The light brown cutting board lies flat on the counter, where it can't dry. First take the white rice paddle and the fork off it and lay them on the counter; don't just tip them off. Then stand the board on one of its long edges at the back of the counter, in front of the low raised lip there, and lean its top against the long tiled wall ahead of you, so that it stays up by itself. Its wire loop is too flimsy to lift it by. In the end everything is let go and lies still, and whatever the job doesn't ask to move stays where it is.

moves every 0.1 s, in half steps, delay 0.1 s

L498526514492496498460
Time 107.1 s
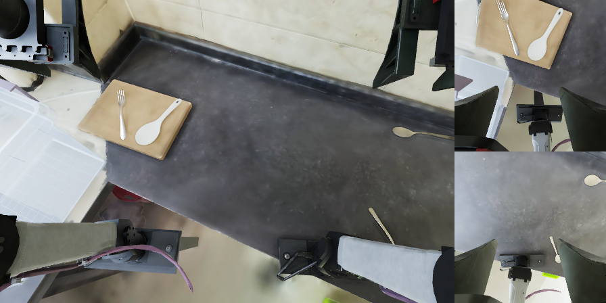C567 R563565306503589545600501492087 L426565316502588547600501493087

L497552530483490499460
L494574541475486497475
L495554533483488499500
L494552532485486499500
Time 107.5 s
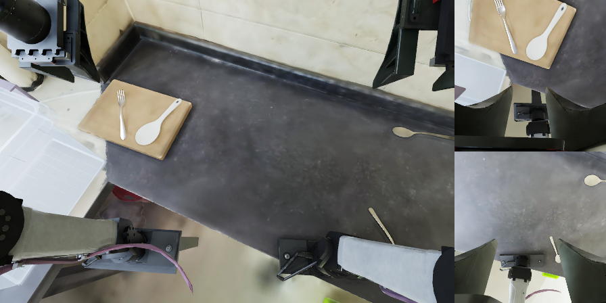C567 R563565306503589545600501492087 L425574320503593538600499497046

L495552535484486501500
L493568543478484501500
L495552533484486501500
L488548534487486500500
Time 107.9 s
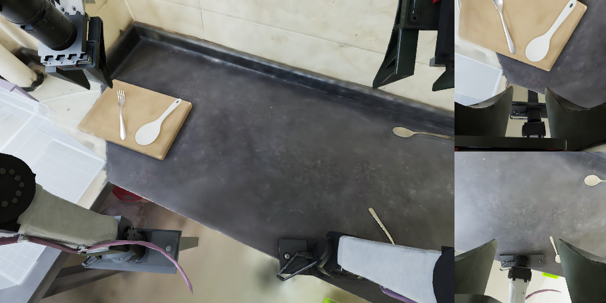C567 R563565306503589545600501492087 L425582324502596527600498502045

L484546534488486501500
L479562541485484499500
L469568543485486499500
L457562539488484501500
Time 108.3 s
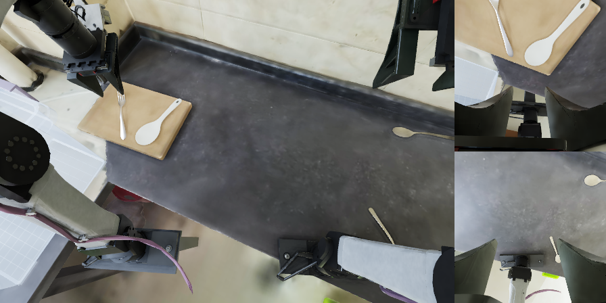C567 R563565306503589545600501492087 L424595329502599513600497509045

L449558538490484502500
L463532531498488504500
L464536529498490504500
L461542530496490503500
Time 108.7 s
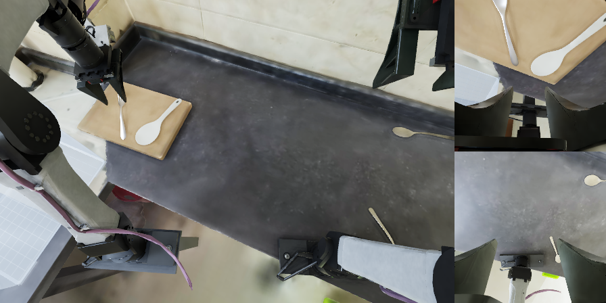C567 R563565306503589545600501492087 L419606332502600503599497515045

L454558531492490503500
L462542524496492503500
L469534519500494504500
L474526517505496504500
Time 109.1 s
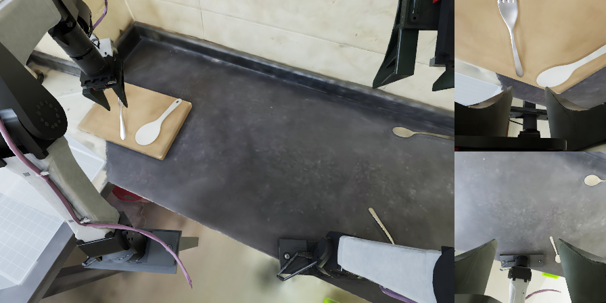C567 R563565306503589545600501492087 L414616334502600497598498519045

L475534510
L478542501
L479540497495498502500
L482532496
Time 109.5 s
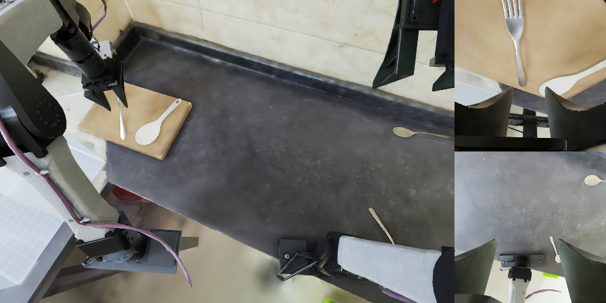C567 R563565306503589545600501492087 L412620336502600500598498521045

L483528499
L486526498
L486526498
L484526497
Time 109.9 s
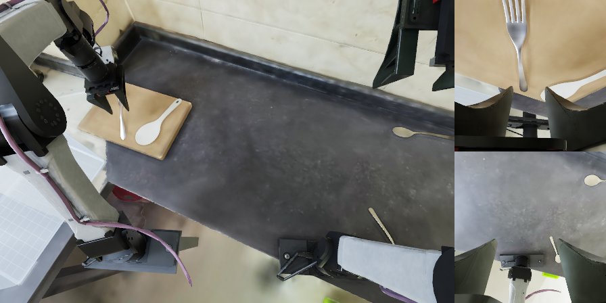C567 R563565306503589545600501492087 L411623336502600499598499521045

L484522497
L486518498
L487514499
L487510499
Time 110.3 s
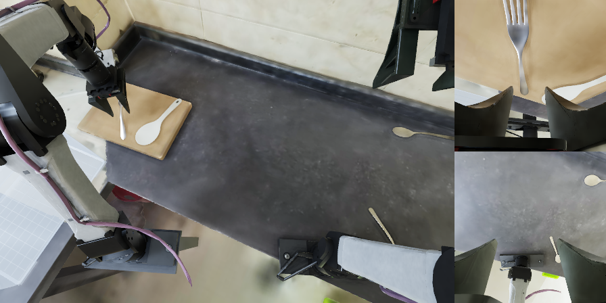C567 R563565306503589545600501492087 L411625336502600499598499522045

L487510499
L489510499
L489508499
L494506499
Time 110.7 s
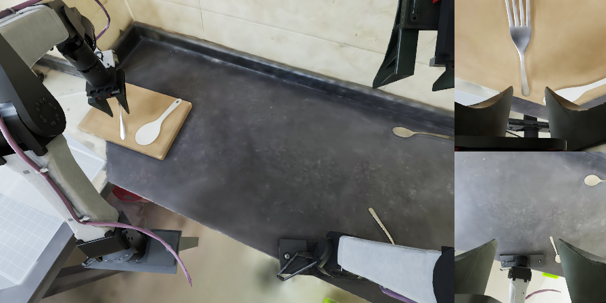C567 R563565306503589545600501492087 L410626335501600498598499522045

L496502500
hold
hold
hold
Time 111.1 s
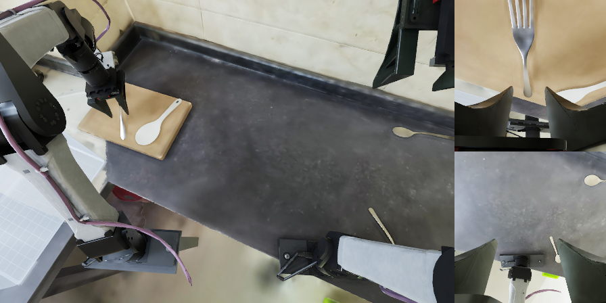C567 R563565306503589545600501492087 L409626335501600498598500521045

L500506500
L498512499
L498512499
L497514496
L496516498
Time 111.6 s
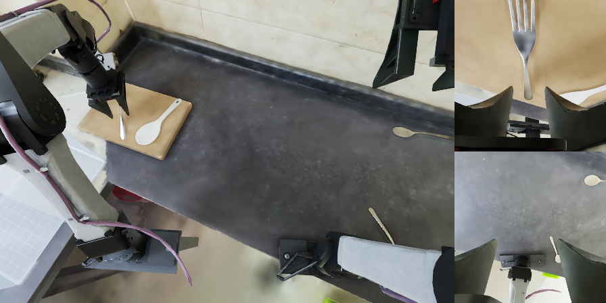C567 R563565306503589545600501492087 L409628336501600498598500521045

L499514497
L499514497
L501516498
L501514498
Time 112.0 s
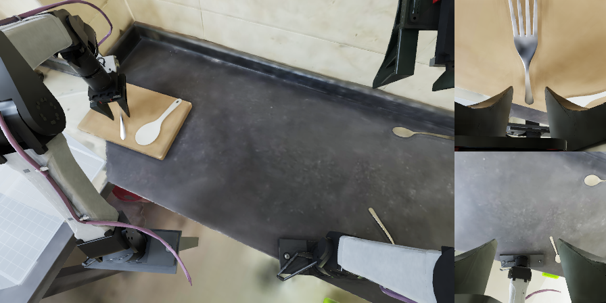C567 R563565306503589545600501492087 L409630335501600499598500521045

L501514498
L501516498
L501514498
L502514496
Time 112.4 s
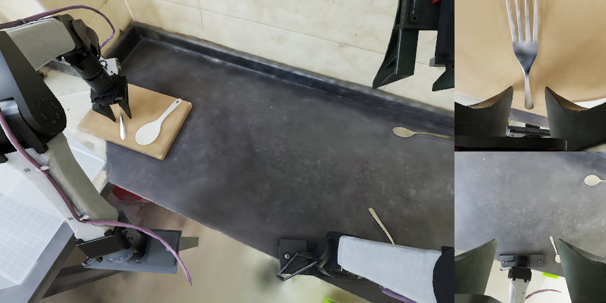C567 R563565306503589545600501492087 L409633336500600499598500521045

L500500500
hold
L500498500
hold
L500500500500500500460
L500502500500500500460
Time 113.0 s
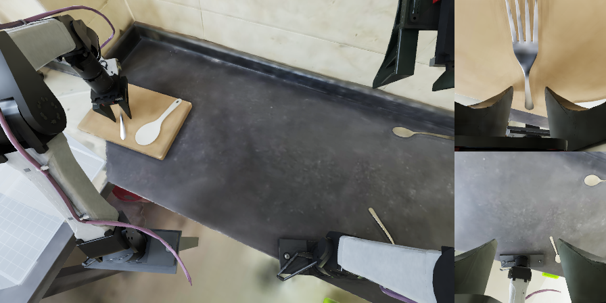C567 R563565306503589545600501492087 L408633336500600499598500521036

L502502501500500500474
L502502501500500500492
L502502501500500500492
L502502501500500500492
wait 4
L511480496
L520458490500504500492
L541446479500512500492
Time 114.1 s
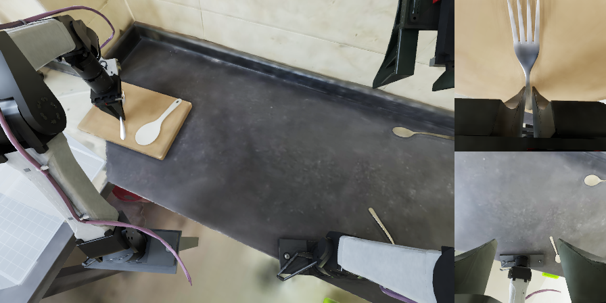C567 R563565306503589545600501492087 L408633335500600498598500521008

L560436475504520500492
L554436484509520500492
L560436480511524501492
L567444474511528501492
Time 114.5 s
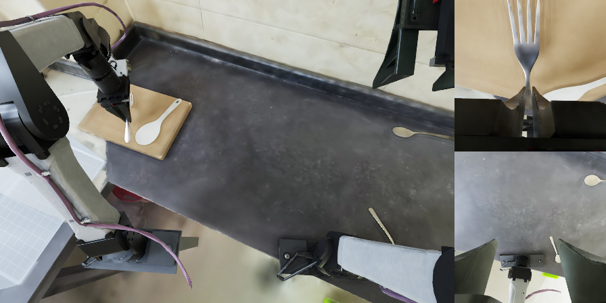C567 R563565306503589545600501492087 L416629331500600495599500512008

L572450465509532500492
L578450466509536500492
L577450468509536500492
L572454470510534498492
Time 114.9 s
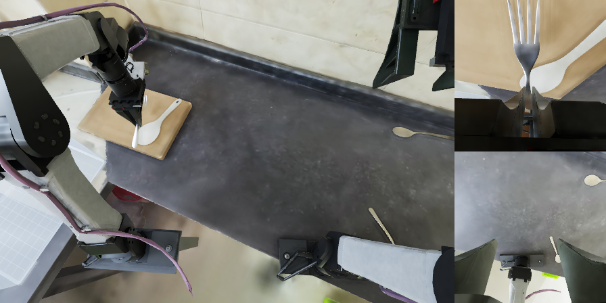C567 R563565306503589545600501492087 L428626325500600494600500496008

L571460463510536498492
L570466455508538497492
L561468460508534497492
L561472460510534498492
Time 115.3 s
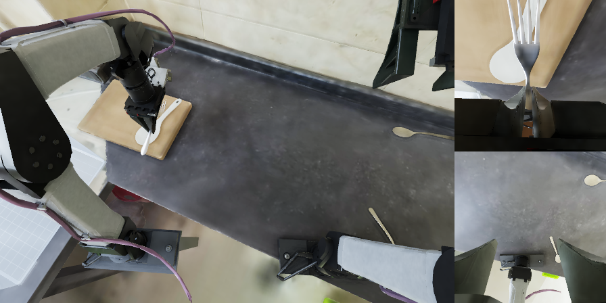C567 R563565306503589545600501492087 L439624318499600494597500476008

L563476456511536496492
L556476460511532496492
L557478458509534495492
L561480456509536495492
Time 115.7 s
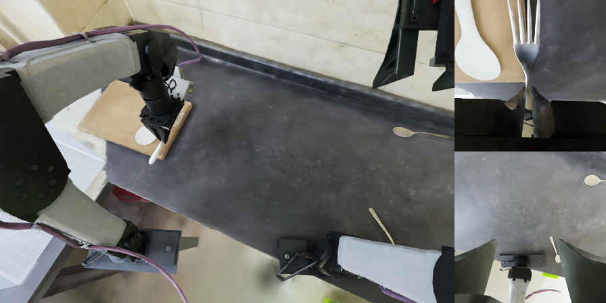C567 R563565306503589545600501492087 L448624311498600494592499460008

L555480458509532495492
L557480458509534495492
L561480456507536494492
L556482460507532494492
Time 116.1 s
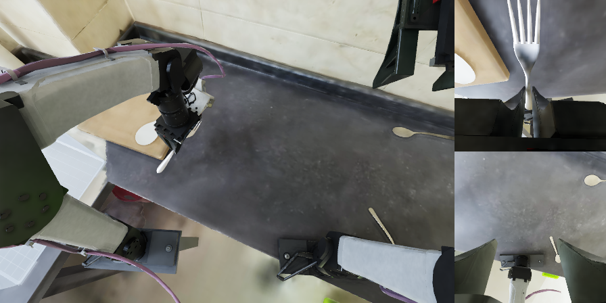C567 R563565306503589545600501492087 L458624303497600495582499442008

L558482457508532493492
L562484454508534493492
L555482458508530493492
L558484457506532492492
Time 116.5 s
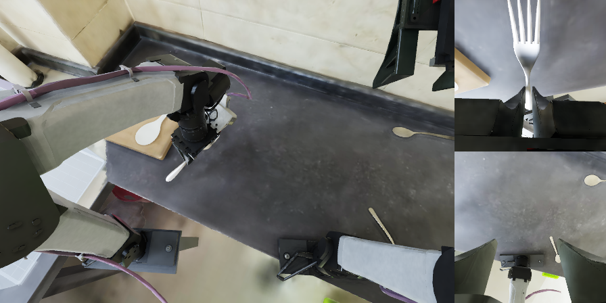C567 R563565306503589545600501492087 L466625296496600495570499429008

L562484452505534494492
L556482456505530494492
L557488454503530493492
L561494451504530491492
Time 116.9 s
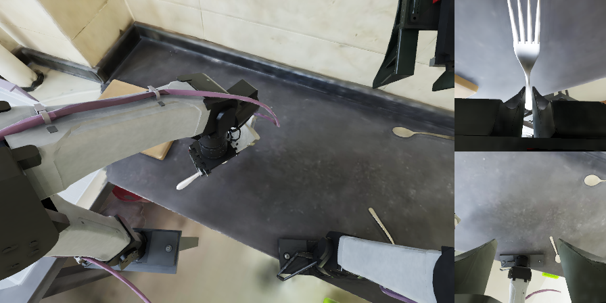C567 R563565306503589545600501492087 L476625288496600496555499416008

L552496460503524493492
L551508453503524495492
L549520452500522496492
L538520456498516499492
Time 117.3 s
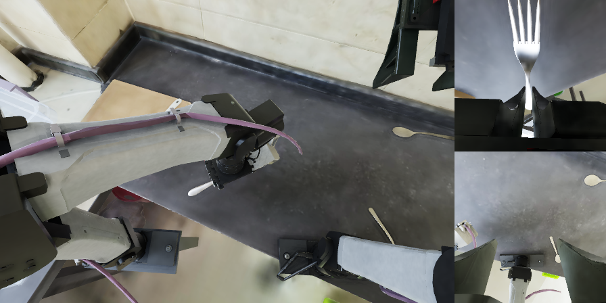C567 R563565306503589545600501492087 L486627281498600499538500408008

L531522457497514501492
L530520464499510497492
L530520465499508497492
L523516471498506499492
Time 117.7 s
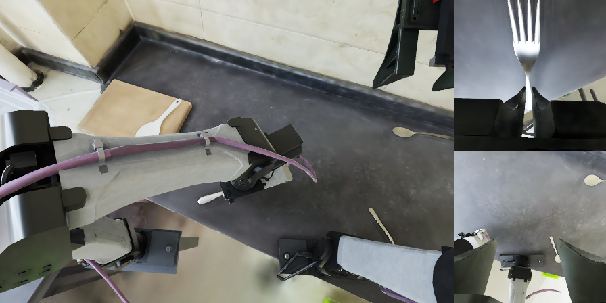C567 R563565306503589545600501492087 L492631275498600499528500404008

L516514476
L512512484498502499492
L509512485
L509512486
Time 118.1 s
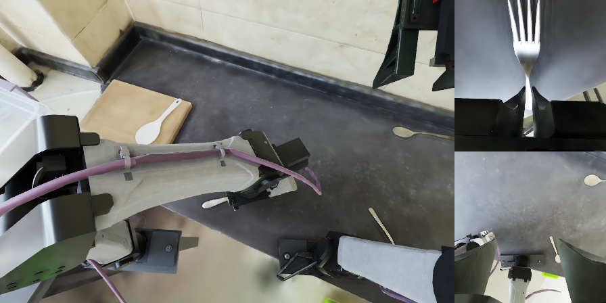C567 R563565306503589545600501492087 L494635273497600499525500403008

L507508486
L505508489
L504508491
L502506492
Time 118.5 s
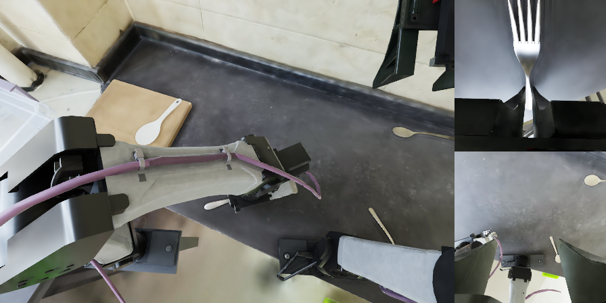C567 R563565306503589545600501492087 L495637272497600499524500403008

L502504492499498497529
L502504492499498497529
L501504487496498498523
L498506481494498499500
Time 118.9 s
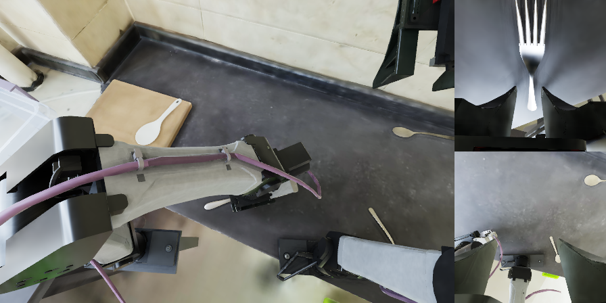C567 R563565306503589545600501492087 L495637273498600502524503403035

L499506479492498498500
L499506479492498498500
L499506479492498498500
L499506479492498498500
L499506479492498498500
L499506479492498498500
L499506479492498498500
L499506479492498498500
L499506479492498498500
L499506479492498498500
L499506479492498498500
L496476494492498498500
L494446508492496498500
L479426530493490497514
L481412559500486487513
L474418570503484484508
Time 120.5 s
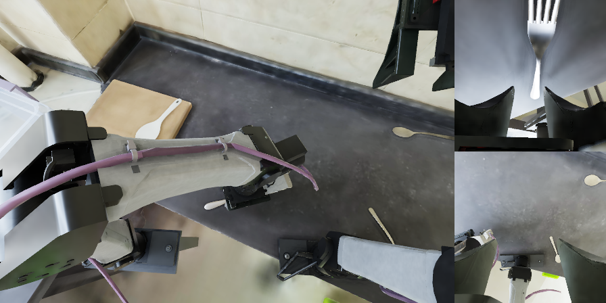C567 R563565306503589545600501492087 L490633275491600498528500404045

L470426568506486483500
L468438567505486485500
L480448548504492486500
L478454552504490486500
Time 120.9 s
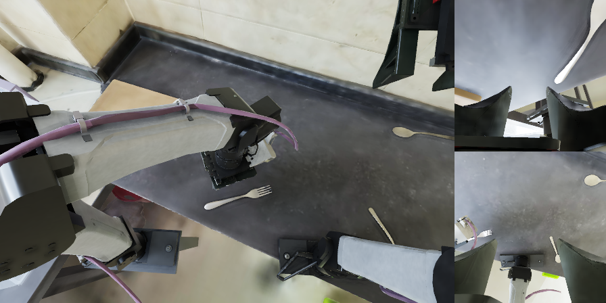C567 R563565306503589545600501492087 L482627284493600497538500407049

L471456557506488487500
L461456568507482486500
L475460552507486486500
L475462552508486488500
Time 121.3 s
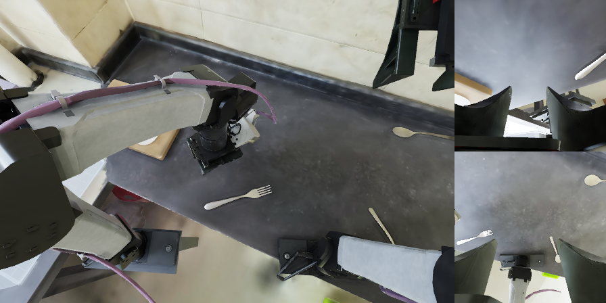C567 R563565306503589545600501492087 L474625294494600496548499412049

L471464557508484488500
L460466570507480490500
L470470554506486492500
L470478554503486493500
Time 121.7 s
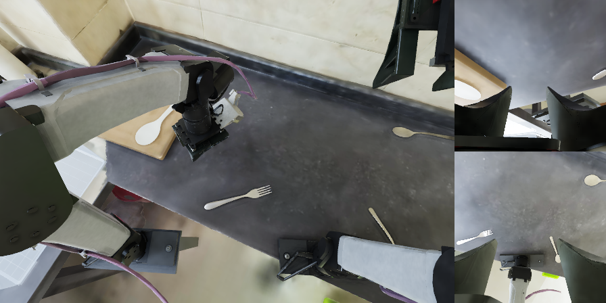C567 R563565306503589545600501492087 L466623303496600497558500419049

L464480558503484495500
L454480569503478493500
L468480554503484493500
L468480554503486493500
